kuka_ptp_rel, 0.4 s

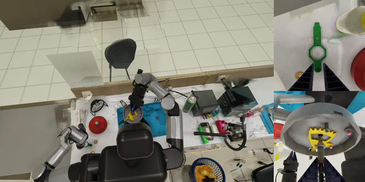R joints -104 -36 87 -45 -139 96 -17, 380 -28 245, -40 33 -86, -64 -76 0, 13. L joints 5 72 -4 -129 58 90 -22, 229 380 62, 4 16 -99, 96 -27 0, 21. Camera -83 -35 1323, 50 -3 -86, -11 -99 -2

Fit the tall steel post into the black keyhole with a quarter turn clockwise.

R: PTP_REL {A1 0.08, A2 1.05, A3 0.24, A4 1.67, A5 0.21, A6 0.76, A7 -1.53}
R: GRIP(0.0)
L: GRIP(21.2)
